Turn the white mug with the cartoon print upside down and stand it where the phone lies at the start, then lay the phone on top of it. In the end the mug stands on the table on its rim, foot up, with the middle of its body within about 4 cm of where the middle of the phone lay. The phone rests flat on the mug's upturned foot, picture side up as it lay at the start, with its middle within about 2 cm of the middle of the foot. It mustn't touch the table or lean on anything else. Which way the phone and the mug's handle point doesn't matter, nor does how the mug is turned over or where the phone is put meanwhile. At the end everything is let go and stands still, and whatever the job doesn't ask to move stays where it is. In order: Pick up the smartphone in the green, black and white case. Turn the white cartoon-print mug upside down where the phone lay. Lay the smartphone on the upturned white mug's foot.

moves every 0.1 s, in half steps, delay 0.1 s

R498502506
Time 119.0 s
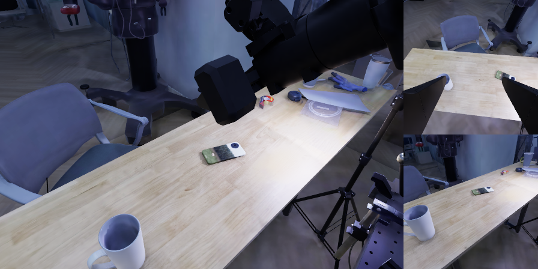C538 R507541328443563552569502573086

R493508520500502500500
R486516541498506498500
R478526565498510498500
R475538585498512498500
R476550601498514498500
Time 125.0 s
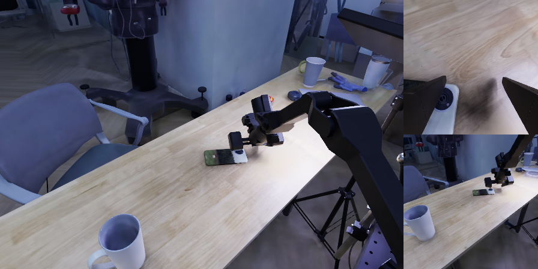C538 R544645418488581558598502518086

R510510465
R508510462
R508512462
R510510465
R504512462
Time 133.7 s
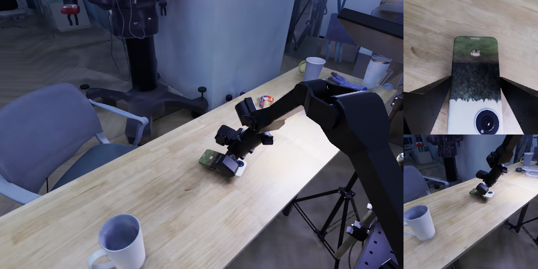C538 R516640390453585523545501589071

hold
R496502498498502500500
R488504491498508498500
R473510480498516498500
R462514470498522498500
R458516464496528498500
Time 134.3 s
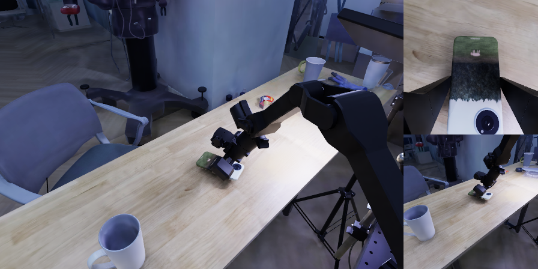C538 R513642387456586526552501585071

R456512457498532498500
R455510453500536500500
R459506454502536502500
R466506456502532504500
R472502460504528504500
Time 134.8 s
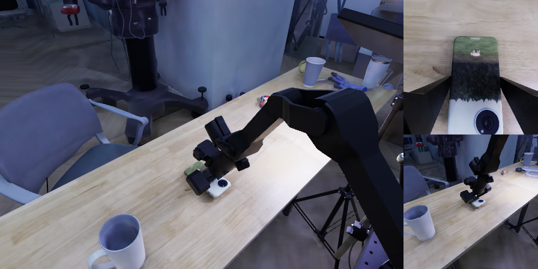C538 R502644375466587536574501567071

R482500469504522504500
R487498481502514504500
R496498494502506502500
hold
hold
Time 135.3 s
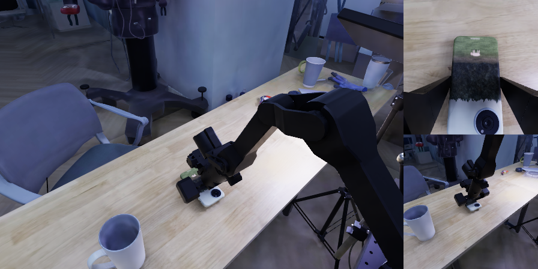C538 R499644370469585542582502557071

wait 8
R500504500
R498508500
R500512500
R500510500
R500508500
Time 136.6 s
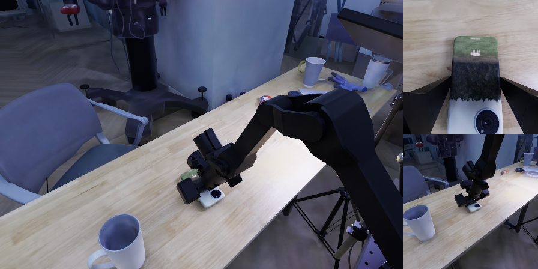C538 R499646370469585543582501557071

R500508502
R500508500
hold
hold
hold
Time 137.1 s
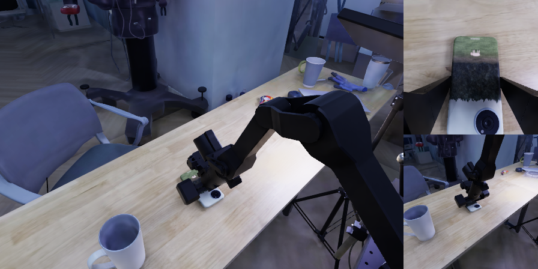C538 R499646370469585543582501557071

R502504498
hold
R500502498498500500515
R500502498498500500515
R500500500500500500510
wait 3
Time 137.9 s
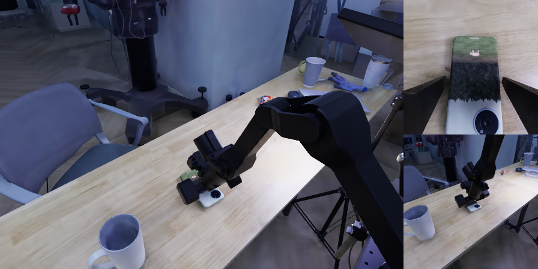C538 R499647371469585543582501557086

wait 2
R500488500
R500476500
R502470500
R500468500
R500468498
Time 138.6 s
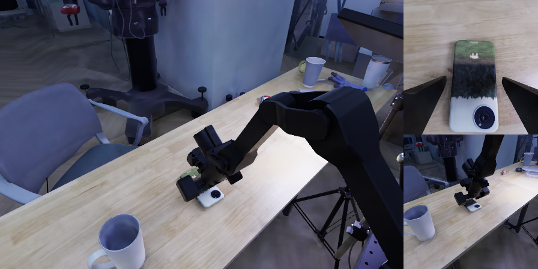C538 R499643370469585543582501557086

R500478500
R500490502
hold
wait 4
R502500496
R509504486506500504500
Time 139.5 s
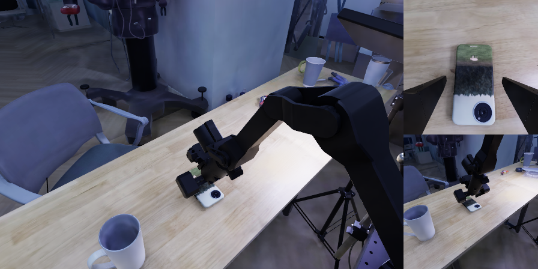C538 R499639370469585543582501557086

R519504475512500509500
R526506461514500509500
R528500458516500509500
R528496462514500509500
R520496473510500507500
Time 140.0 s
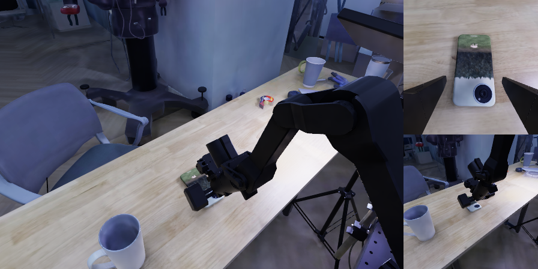C538 R504640362463578551582501557086

R509498488
hold
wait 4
R494500498500498502500
R481502487502492504500
R463502474506482508500
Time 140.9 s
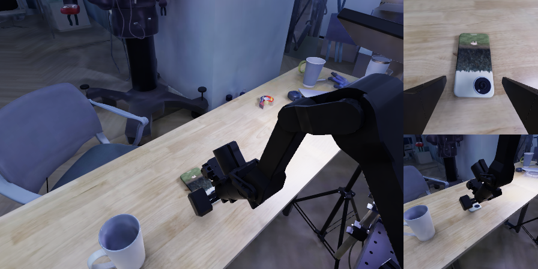C538 R505639360461575554582501558086

R446504457507474514500
R435502442511468517500
R428498428513464519500
R429494416515460521500
R431488406515456523500
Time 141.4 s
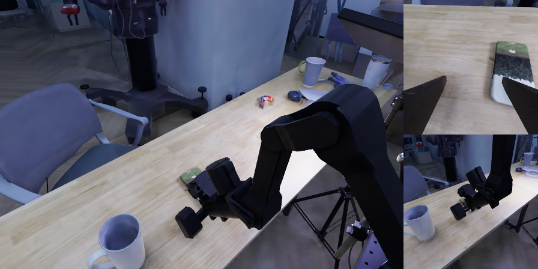C538 R491639347439564547564506576086

R440484398515456523500
R448480399515458523500
R460478402515460521500
R471478408513464519500
R478478421511470517500
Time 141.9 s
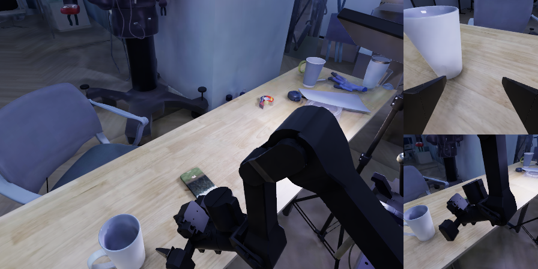C538 R478634323414544527532504595086

R487484439507478512500
R494490464506486506500
R499498486502494502500
R500502496
hold
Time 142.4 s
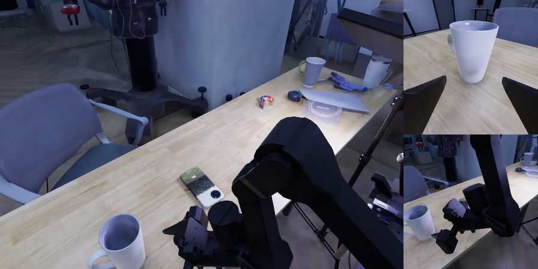C538 R475631312408536517518501598086

hold
hold
R490506501
R463516510502500506500
R435528516503500510500
R417536519503500514500
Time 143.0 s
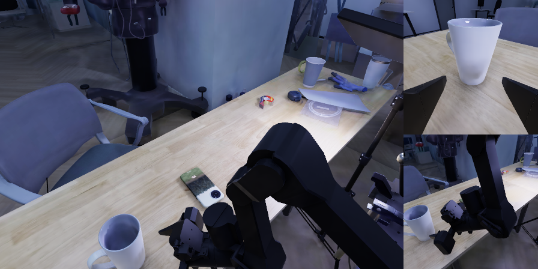C538 R471633313407534516518501598086

R417542515503500514500
R429536508501500514500
R454524503501500510500
R480508501
R496502502
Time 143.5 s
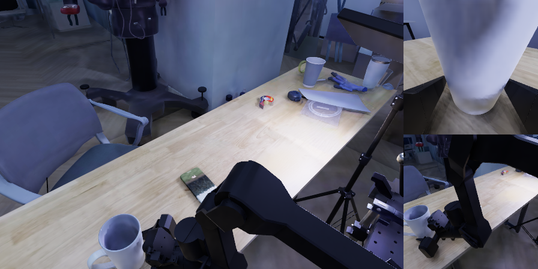C538 R455642316404524517518501598086

hold
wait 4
R500498500500500500494
R500500500500500500494
R500502500500500500489
R500500500500500500489
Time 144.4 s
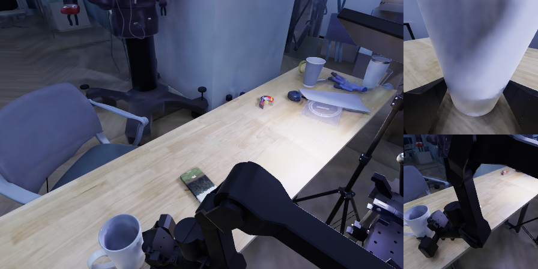C538 R455642316404524517518501598076

R500500500500500500489
R500500500500500500489
R500500500500500500489
R500500500500500500489
R500500500500500500504
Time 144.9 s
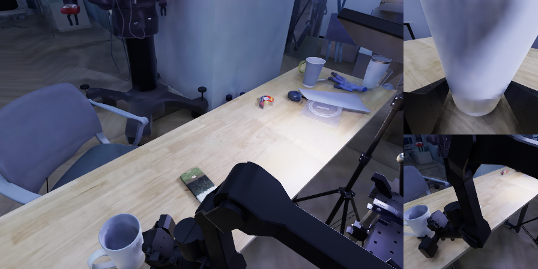C538 R455642316404524517517501598070

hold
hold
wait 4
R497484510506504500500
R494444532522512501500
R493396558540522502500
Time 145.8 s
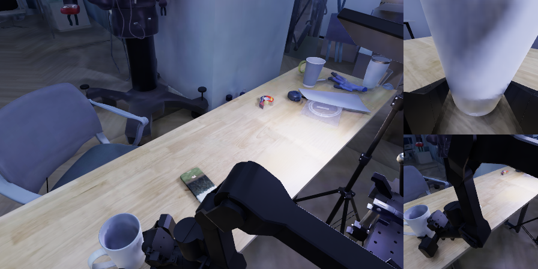C538 R455641317405525519519499598070

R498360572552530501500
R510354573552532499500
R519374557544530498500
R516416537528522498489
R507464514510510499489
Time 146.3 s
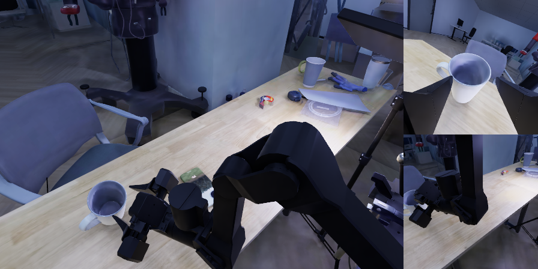C538 R455610333412511547540461583059

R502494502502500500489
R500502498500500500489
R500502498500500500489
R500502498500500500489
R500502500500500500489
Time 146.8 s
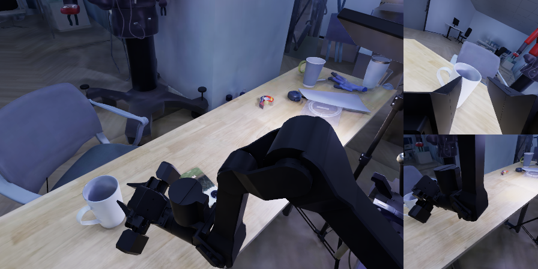C538 R456607334414510550542459581033

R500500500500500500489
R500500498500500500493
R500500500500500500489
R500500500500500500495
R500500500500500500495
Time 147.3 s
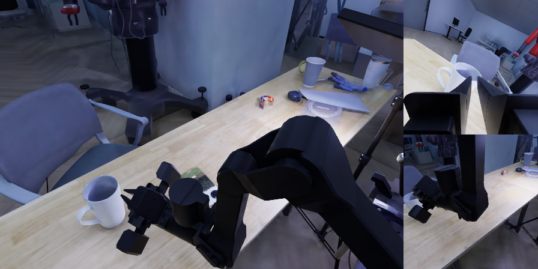C538 R456607334414510550542459581006

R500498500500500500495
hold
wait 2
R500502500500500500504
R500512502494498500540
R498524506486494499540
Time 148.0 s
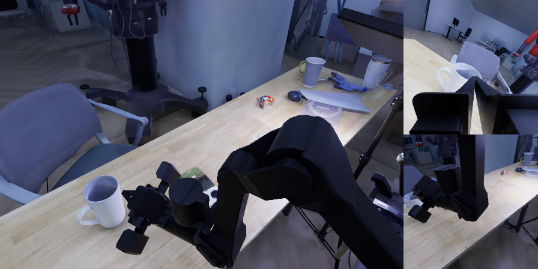C538 R456607334414510549542459581005

R498528508484494501540
R498530508484494501540
R498520504490494501538
R498520506488496501525
R498526506484496499500
